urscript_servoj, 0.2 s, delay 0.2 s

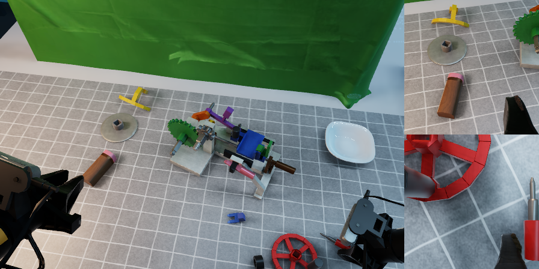R joints -17 99 -50 30 50 -97, 302 -289 16, 15 34 -93, 90 -44 -2, 29. L joints -12 44 -40 3 32 -3, 264 241 235, 83 -16 -54, -20 -98 -3, 24. Camera 93 -7 661, 57 9 -82, 16 -99 0
servoj([-0.3015, 1.7289, -0.8814, 0.5257, 0.8756, -1.6934]) # right
rq_move(180) # right
servoj([-0.2145, 0.7718, -0.6899, 0.0527, 0.5541, -0.0596]) # left
rq_move(194) # left

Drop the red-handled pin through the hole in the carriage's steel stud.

servoj([-0.3034, 1.7229, -0.8884, 0.5207, 0.8864, -1.6842]) # right
rq_move(255) # right
